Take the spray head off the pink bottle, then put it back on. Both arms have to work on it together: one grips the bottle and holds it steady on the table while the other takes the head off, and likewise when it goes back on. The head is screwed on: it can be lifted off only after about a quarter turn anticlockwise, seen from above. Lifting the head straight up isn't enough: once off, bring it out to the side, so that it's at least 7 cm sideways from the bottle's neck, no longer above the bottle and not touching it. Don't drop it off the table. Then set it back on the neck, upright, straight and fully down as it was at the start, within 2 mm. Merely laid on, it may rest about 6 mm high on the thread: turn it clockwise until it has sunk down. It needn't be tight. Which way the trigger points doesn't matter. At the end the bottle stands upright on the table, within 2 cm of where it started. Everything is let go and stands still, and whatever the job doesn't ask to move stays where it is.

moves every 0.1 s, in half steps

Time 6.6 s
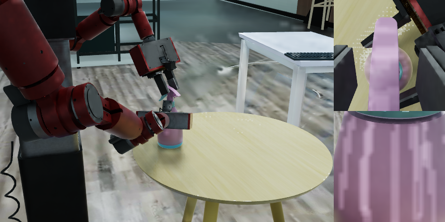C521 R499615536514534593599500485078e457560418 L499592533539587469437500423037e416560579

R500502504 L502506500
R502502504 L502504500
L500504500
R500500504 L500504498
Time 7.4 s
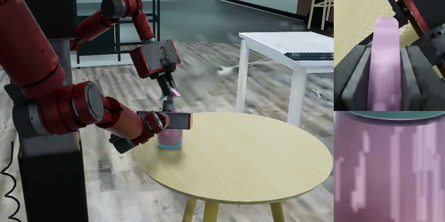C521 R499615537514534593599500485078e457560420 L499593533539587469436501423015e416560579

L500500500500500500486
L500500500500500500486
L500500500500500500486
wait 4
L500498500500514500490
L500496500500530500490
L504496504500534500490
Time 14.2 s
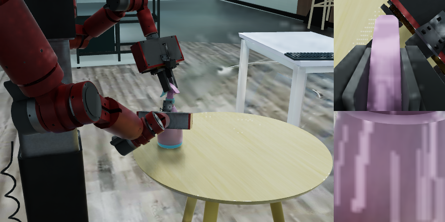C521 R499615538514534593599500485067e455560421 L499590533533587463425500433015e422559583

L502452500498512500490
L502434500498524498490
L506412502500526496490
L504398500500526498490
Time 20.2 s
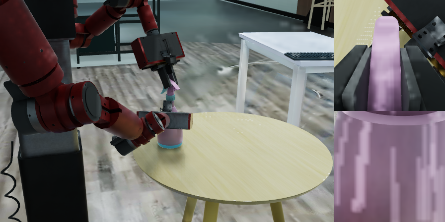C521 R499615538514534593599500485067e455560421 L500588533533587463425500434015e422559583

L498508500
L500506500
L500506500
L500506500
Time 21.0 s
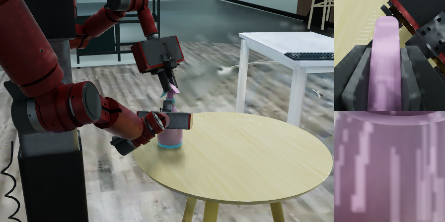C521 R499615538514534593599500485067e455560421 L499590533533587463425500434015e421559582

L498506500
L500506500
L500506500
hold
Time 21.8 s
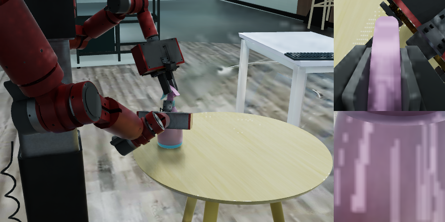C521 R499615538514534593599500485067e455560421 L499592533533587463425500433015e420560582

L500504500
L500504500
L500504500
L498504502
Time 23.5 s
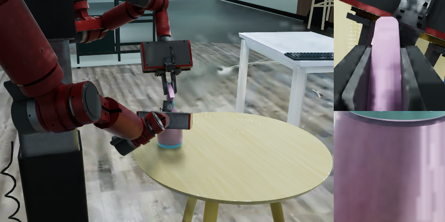C521 R499615538514534593599500485067e455560421 L499593532509586451402500483015e434553593

L502500502500532500500
L502500502500534500500
L502500504502534500500
L500500500500500500500
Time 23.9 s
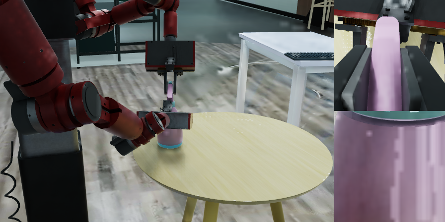C521 R499615538514534593599500485067e455560421 L499593533501586450400500499015e440549595

L500500500500500500500
L484506497500520500500
L492492506
L498494504
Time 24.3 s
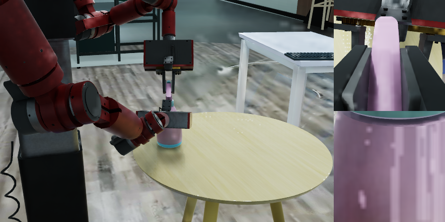C521 R498614538514534593599499486067e455560421 L497592533499587450400501503015e439550595

R502502498 L512498497
R504504496 L512500495
R502502498 L506498498
hold
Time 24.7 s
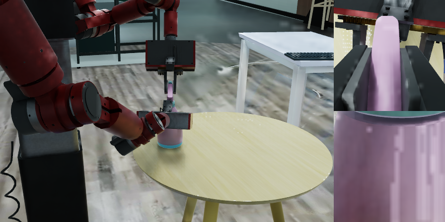C521 R499615538514534593599500485067e455560421 L499593533499587450400500503015e441548595

L500498500500512498500
L498498500500524498500
L502498500500526500500
L502498500500526500500
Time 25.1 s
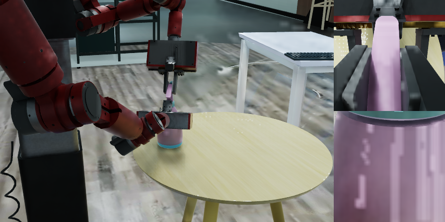C521 R499615538514534593599500485067e455560421 L498593533491587451402501520015e445545595

L502496500500526500500
L502496500500526500500
L504496500500514500500
L504496500
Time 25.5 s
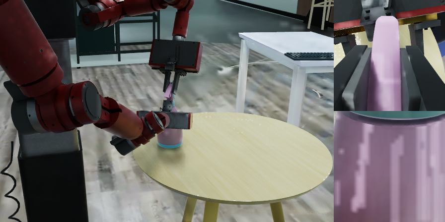C521 R499615538514534593599500485067e455560421 L498592533483587453406500533015e450539595

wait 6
L500502500
hold
R500504498500500500514 L500502500500500500522
R500502498500500500512 L500502500500500500522
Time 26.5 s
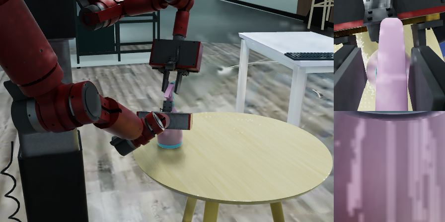C521 R499615537514534593599500485076e455560421 L499592533484586452406501533032e450539594

R500502500500500500507 L498502500502500500508
hold
hold
hold
R500496494 L500492506
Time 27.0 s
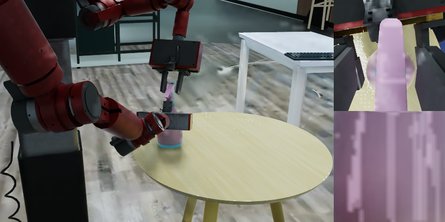C521 R499615537514534593599500485079e455560421 L498592533484587453406500533036e450539594

R499492488 L503480510
R497494486 L507474510
R498498492 L504484506
R499496490 L502486506
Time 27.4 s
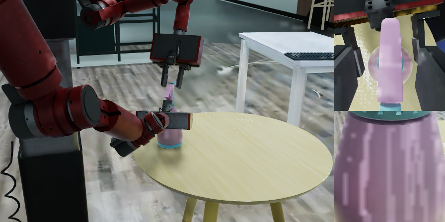C521 R499614535514534593599500485079e455561417 L499588535484587453406500533036e451538595

R497490486 L503478510
R497490482 L505474510
R497492482 L507474510
R497492482 L507476510
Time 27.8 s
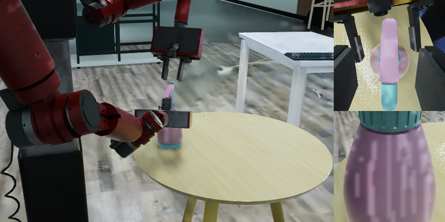C521 R498611532514534593599500485079e456562411 L500583537483587453406500533036e452537597

R497492484 L505478510
R499496488 L502484508
R494476460 L507460518
R488454429 L509434528
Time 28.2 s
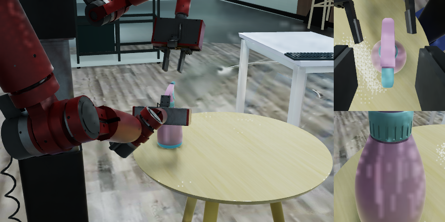C521 R497606525514534593599501485079e457562404 L500575540483587453406500534036e454535598

R493478448 L509458516
R501502484 L506490504
hold
hold
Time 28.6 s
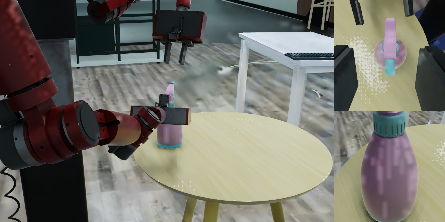C521 R497605521514534593599500485079e458561396 L501572541484587453406500533036e455533599

hold
hold
hold
hold
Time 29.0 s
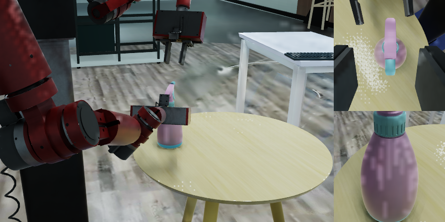C521 R497605521514534593599500485079e458561396 L501572541484587453406500533036e455533599

hold
hold
hold
hold
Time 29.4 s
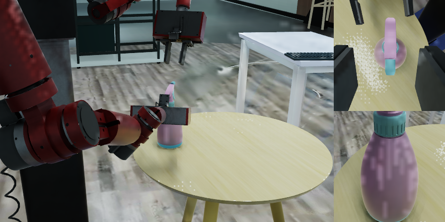C521 R497605521514534593599500485079e458561396 L501572541484587453406500533036e455533599

hold
hold
hold
hold
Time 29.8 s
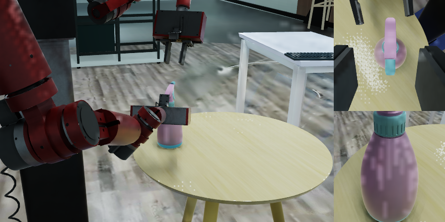C521 R497605521514534593599500485079e458561396 L501572541484587453406500533036e455533599

done
